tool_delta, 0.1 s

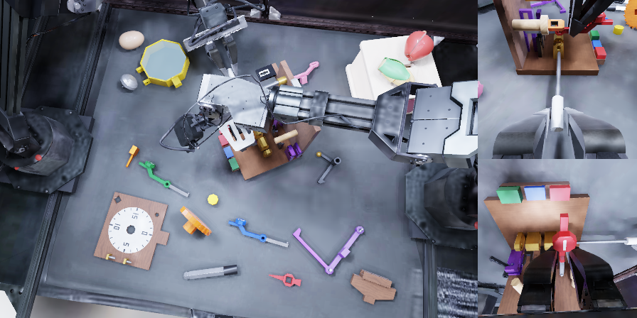R 4 648 234, 22 97 12, -40 -2 92, 7. L -30 674 376, 36 50 -79, -91 1 -41, 12. Camera 718, -1 97 23, 100 1 0

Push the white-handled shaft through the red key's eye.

R499498503500500500493 L500500500500500500488
